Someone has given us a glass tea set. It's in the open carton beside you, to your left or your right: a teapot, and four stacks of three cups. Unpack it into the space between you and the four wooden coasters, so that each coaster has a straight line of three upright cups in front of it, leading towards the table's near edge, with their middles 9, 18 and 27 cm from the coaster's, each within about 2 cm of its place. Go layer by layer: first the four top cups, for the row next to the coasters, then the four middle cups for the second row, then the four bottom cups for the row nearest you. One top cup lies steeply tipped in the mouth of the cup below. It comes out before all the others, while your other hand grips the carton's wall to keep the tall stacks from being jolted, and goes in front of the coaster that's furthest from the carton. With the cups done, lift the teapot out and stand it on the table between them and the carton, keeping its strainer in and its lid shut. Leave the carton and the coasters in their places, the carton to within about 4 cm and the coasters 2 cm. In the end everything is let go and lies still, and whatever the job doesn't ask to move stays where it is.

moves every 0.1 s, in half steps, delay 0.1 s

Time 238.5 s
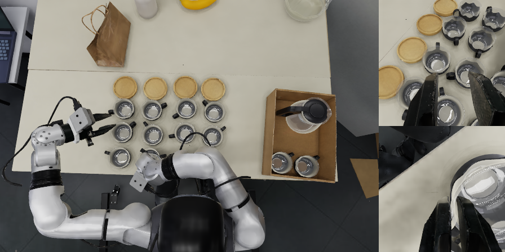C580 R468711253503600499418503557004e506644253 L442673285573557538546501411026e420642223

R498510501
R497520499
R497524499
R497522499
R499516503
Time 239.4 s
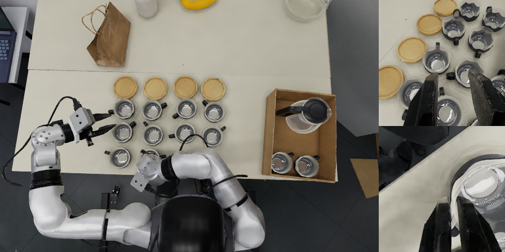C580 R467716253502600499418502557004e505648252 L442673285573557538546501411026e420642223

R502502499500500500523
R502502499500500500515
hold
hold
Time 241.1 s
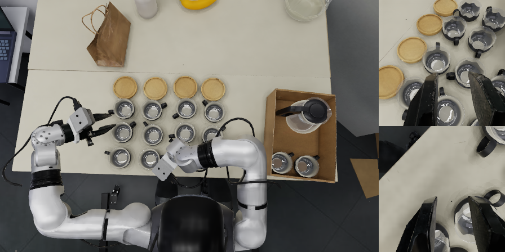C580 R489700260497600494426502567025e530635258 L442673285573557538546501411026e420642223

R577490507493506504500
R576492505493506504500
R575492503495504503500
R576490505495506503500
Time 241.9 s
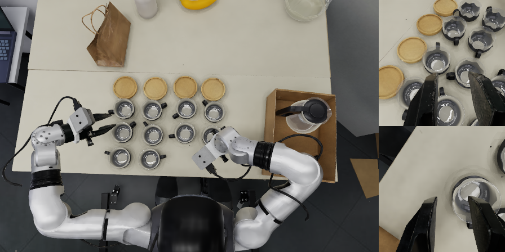C580 R517696265489599489438502578025e559632248 L442673285573557538546501411026e420642223

R574490497496504502500
R577488498497506504500
R577486498497508504500
R577486498497508504500
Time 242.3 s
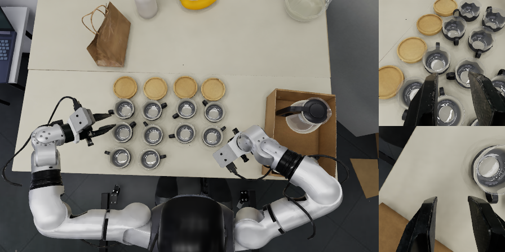C580 R532694265486598489443501582025e569633237 L442673285573557538546501411026e420642223

R574488497497506504500
R576488496499506503500
R578486495499508503500
R578488495499508503500
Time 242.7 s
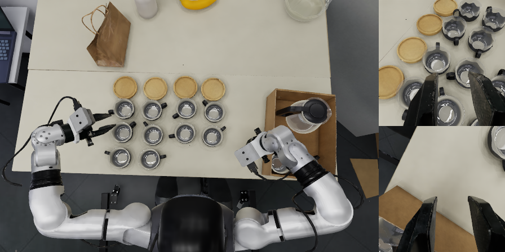C580 R546691264483598489449500586025e574635227 L442673285573557538546501411026e420642223

R578490495497510504500
R579494497498510505500
R581496496498512505500
R573510495496516511500
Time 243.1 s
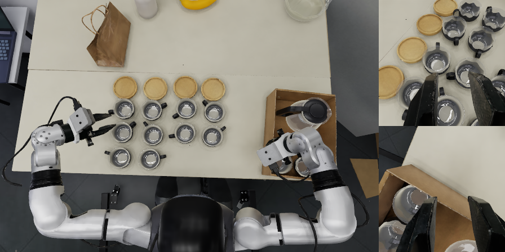C580 R561690263481598490456501590025e576637222 L442673285573557538546501411026e420642223

R565520497496518511500
R542518500498512510500
R519524506500510509500
R505532506498510510500
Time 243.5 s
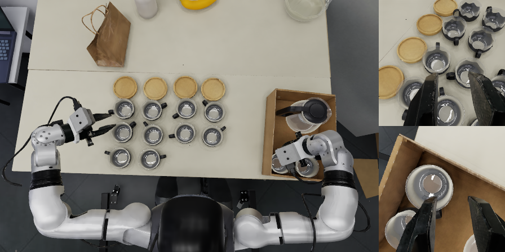C580 R571694262476596489464502593025e576639223 L442673285573557538546501411026e420642223

R503536505497510508500
R501528506499510507500
R501516506501506506500
R496514506501504506500
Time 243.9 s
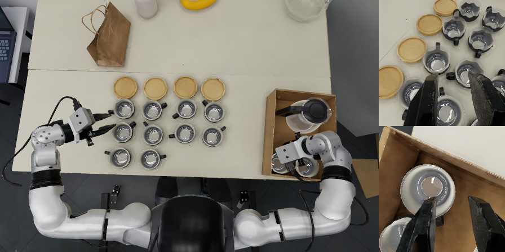C580 R572700262472595487469503595025e576640226 L442673285573557538546501411026e420642223

R496514506500504504500
R495514504500504504500
R495514504500506504500
R495514504500506504500
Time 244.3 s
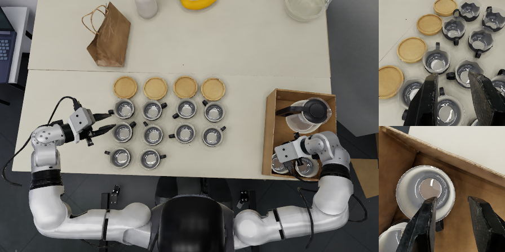C580 R572703262470594487470504595025e576641228 L442673285573557538546501411026e420642223

R495516504
R497510504
R497504504
hold
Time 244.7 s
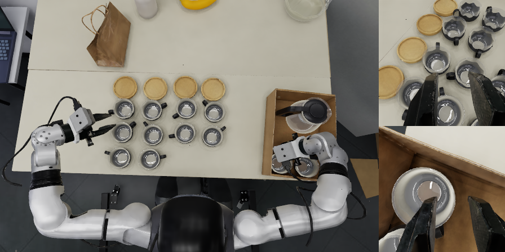C580 R572705262469594487472504596025e575642229 L442673285573557538546501411026e420642223

hold
hold
hold
R497516504
R496532502
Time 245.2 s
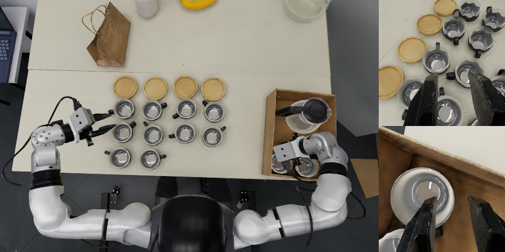C580 R572705263468594488472503596025e575643229 L442673285573557538546501411026e420642223

R498540501
R503538501
R504532500
R503526501
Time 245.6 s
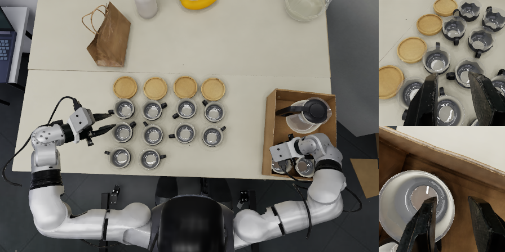C580 R571712263467594487473503596025e575645232 L442673285573557538546501411026e420642223

R504516500
R504512500
R504506500500500500494
R504502498500500500494
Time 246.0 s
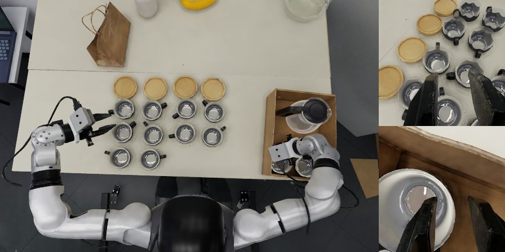C580 R571715263468594488472503596025e575647233 L442673285573557538546501411026e420642223

R504500498500500500488
R502498499500500500488
R502498499500502500490
R502498499500502500493
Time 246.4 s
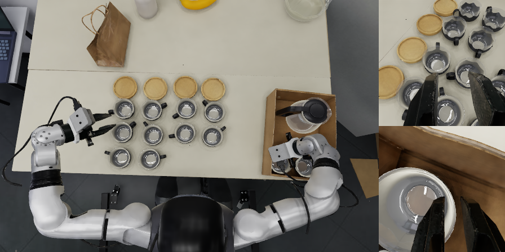C580 R571715263467594488472503596009e575648234 L442673285573557538546501411026e420642223

R502500499500502500495
R502500499500500500495
R502500499500500500495
hold
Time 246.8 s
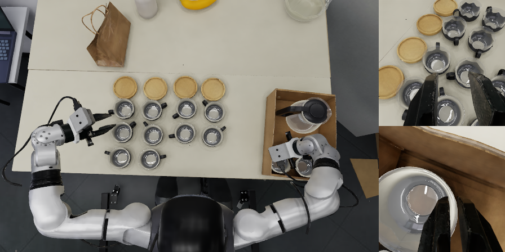C580 R571715263467594488472503596005e575647234 L442673285573557538546501411026e420642223

R502480499500502500504
R502460499
R502438504502500499500
R504430505503498496500
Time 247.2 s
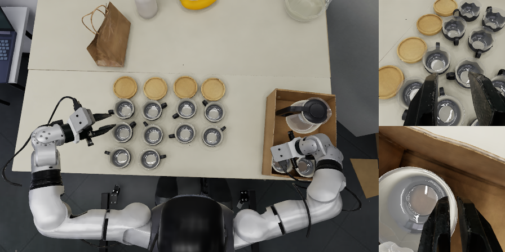C580 R572711263468594489473502596005e575645232 L442673285573557538546501411026e420642223

R504426513507496496500
R507424514511496495500
R502424519513494494500
R498424523513494494500
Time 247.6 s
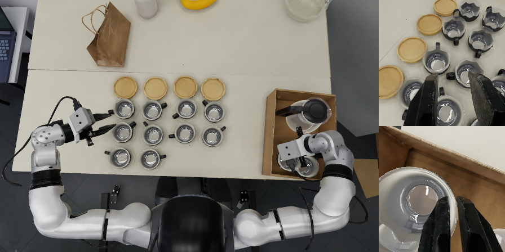C580 R573698265470595493472498596005e575640227 L442673285573557538546501411026e420642223

R481432525510492493500
R469436524510494493500
R448450521506492495500
R434464519503492496500
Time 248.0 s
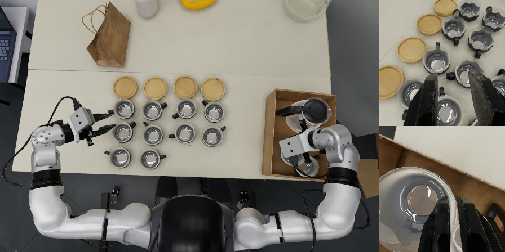C580 R570686269474596499469492595005e575637224 L442673285573557538546501411026e420642223

R425480514501492497500
R419488513499492498500
R418496509499492498500
R416498510498492501500
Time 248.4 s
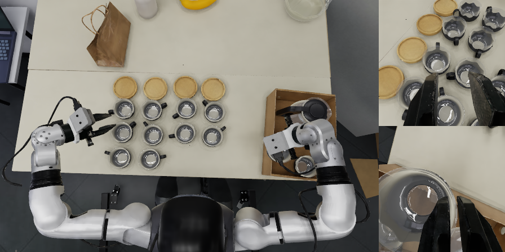C580 R558683271475597497466494594005e574635225 L442673285573557538546501411026e420642223

R416502505499492503500
R416504505499492503500
R417506503499494503500
R417508503497494504500
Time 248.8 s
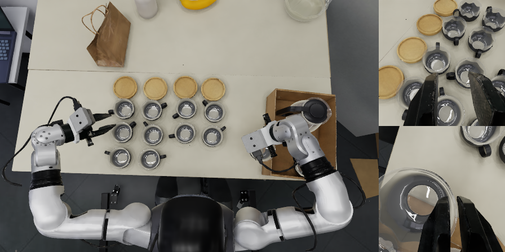C580 R545685272474596494462496592005e572634230 L442673285573557538546501411026e420642223

R419510502497494504500
R420512501499494503500
R421516498499494503500
R420518496499494503500
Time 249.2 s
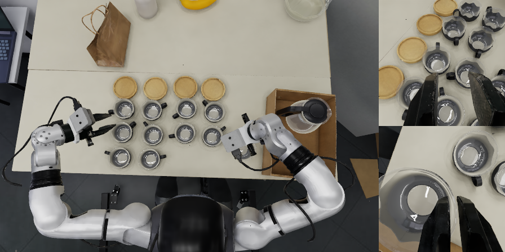C580 R531688272474596490458498591005e568632238 L442673285573557538546501411026e420642223

R422518496497494504500
R422518496497494504500
R421518494499494503500
R421518494499494503500
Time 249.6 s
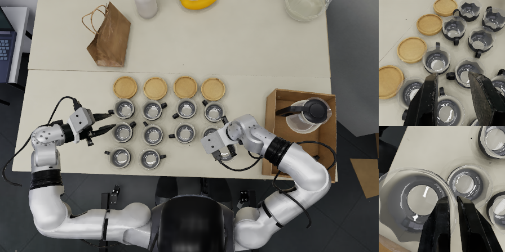C580 R517693270474595485454501589005e561632246 L442673285573557538546501411026e420642223

R424516495
R423516493500496504500
R424516495
R423518493500496504500
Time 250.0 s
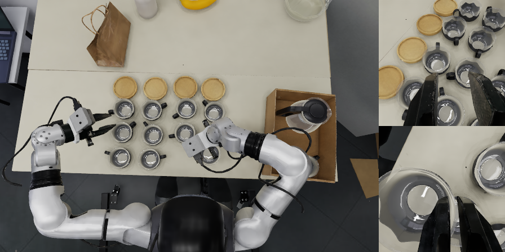C580 R504698268474595482451503587005e551634254 L442673285573557538546501411026e420642223

R426520494
R428520495502496504500
R451510499
R462510503
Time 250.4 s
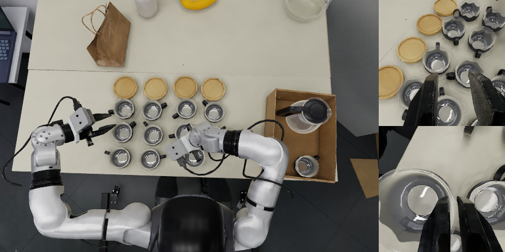C580 R492703266474594480449504586005e542638259 L442673285573557538546501411026e420642223

R465512501
R463516498502496504500
R470510501
R478502504
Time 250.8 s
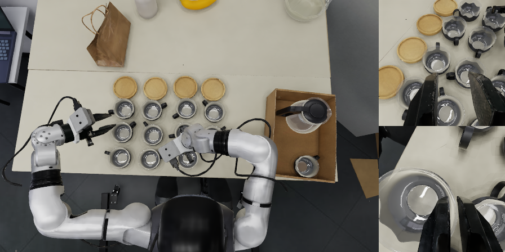C580 R487707265474594480449504586005e537641260 L442673285573557538546501411026e420642223

R484502503
R486504503
R487508502
R487508502
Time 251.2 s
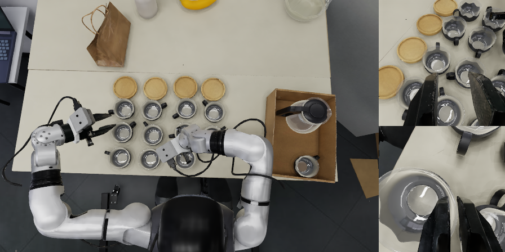C580 R485709264473594479449504586005e535643261 L442673285573557538546501411026e420642223

R489508505
R491508504
R494502505
R493498504
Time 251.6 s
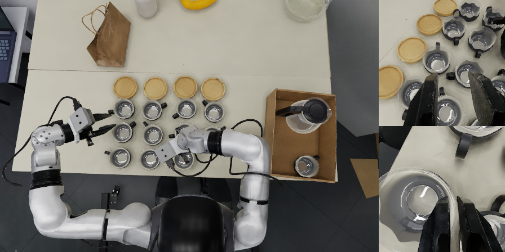C580 R484711264473594479449504586005e534645261 L442673285573557538546501411026e420642223

R495496503
R495494503
R495494504
R495494504
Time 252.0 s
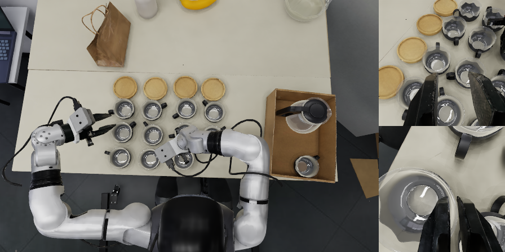C580 R484712264473594480449504586005e533645261 L442673285573557538546501411026e420642223

R495494504
R496494502
R496494502
R496494502
R496494502
R496494502
R496494502
R496494502
R496494502
R496494502
R496494502
R496494500
R496496502
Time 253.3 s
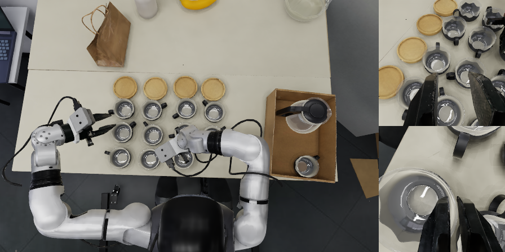C580 R484711265473594480448503586005e533645261 L442673285573557538546501411026e420642223

R498496501
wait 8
R501510502
R503522505
R503528505497498499500
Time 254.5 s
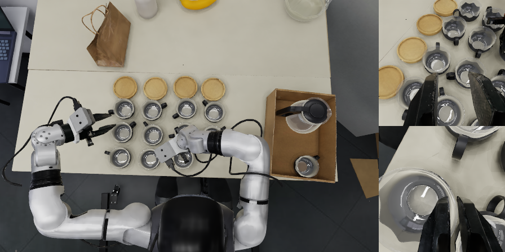C580 R483711265472594481448502585005e533645261 L442673285573557538546501411026e420642223

R505530506
R507522505
R506518504
R504512500
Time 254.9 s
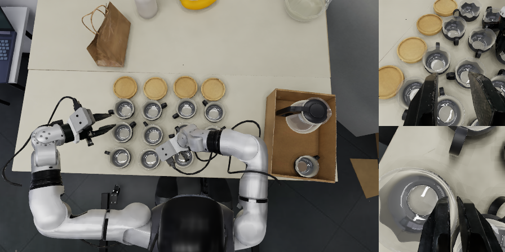C580 R484715266472594480447502585005e533648261 L442673285573557538546501411026e420642223

R504510498
R504508498499500498522
R504506498499500498522
R504506498499502498515
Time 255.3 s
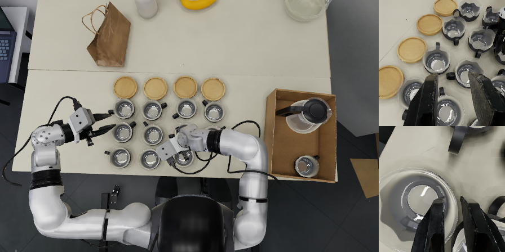C580 R484715266472594480447502585017e533648261 L442673285573557538546501411026e420642223

R503506496
R505506496
R503506496
R503506496
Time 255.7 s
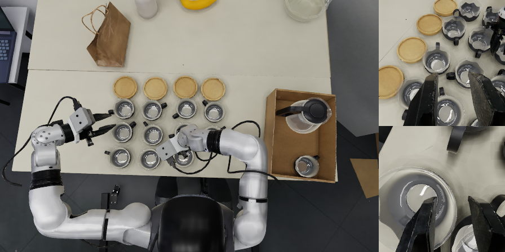C580 R484716267472594481448502585026e533648261 L442673285573557538546501411026e420642223

R504480498
R505456496
R520440495
R535442494
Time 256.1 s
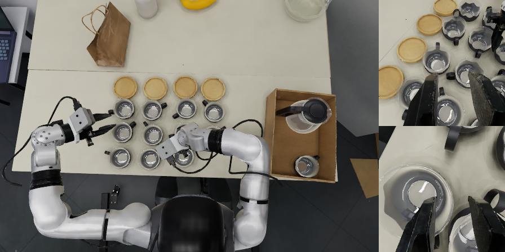C580 R485710268473594482448501585026e535645261 L442673285573557538546501411026e420642223

R556454497496500497500
R566466494496500495500
R573476495
R580484499497500495500
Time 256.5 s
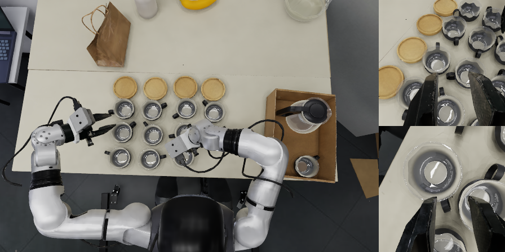C580 R494701268472594482450502586026e544638258 L442673285573557538546501411026e420642223

R581488498
R581490498497498495500
R580492495497498495500
R580492495497498495500
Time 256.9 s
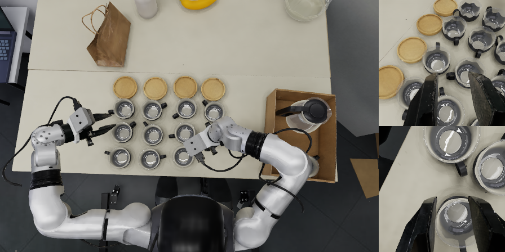C580 R508698269473595482451503587026e555635252 L442673285573557538546501411026e420642223

R582492496499500494500
R580494495499498494500
R581494494499498494500
R581494492497498495500
